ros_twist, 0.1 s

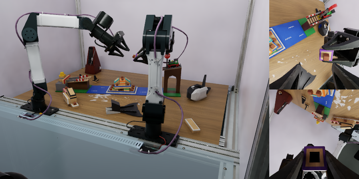R 317 -93 233, 5 92 -39, -87 -14 -47, 30. L 306 -27 258, 40 -68 -61, -23 -72 66, 50. Camera -722 -550 503, 85 38 -37, 41 -91 0

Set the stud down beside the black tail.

right_twist: {linear: {x: 0.003, y: -0.003, z: 0.002}, angular: {x: 0.00, y: 0.00, z: 0.00}}
right_gripper: {position: 0.018}
left_twist: {linear: {x: 0.003, y: -0.001, z: 0.004}, angular: {x: 0.00, y: 0.00, z: 0.00}}
left_gripper: {position: 0.049}
